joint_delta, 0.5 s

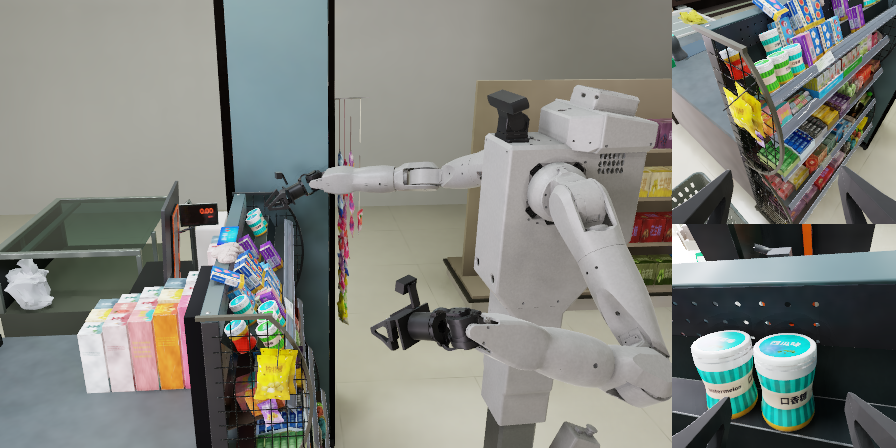R joints -38 -63 31 53 -62 -20 32, 753 -689 123, 89 21 -40, 16 -98 -15, 70. L joints -10 48 25 -109 33 32 63, 519 403 200, 58 -74 -34, -79 -62 1, 65. Torso joints -63. Base. Camera 764 1515 846, -12 -93 -34, -99 12 0

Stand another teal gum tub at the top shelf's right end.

R604449460637420504408501 L500500500500500500500501 B500500499
